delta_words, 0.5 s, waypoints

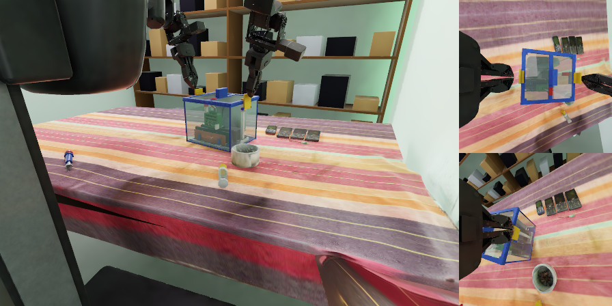R 77 126 858, -10 88 46, -53 34 -78, 0. L -149 114 1011, 27 94 -19, -57 0 -82, 0. Camera 321, 0 38 93, 100 0 0

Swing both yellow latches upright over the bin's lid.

R right 3 up 3 near 3 tipaway 0 L left 2 up 18 away 2 tipaway 0
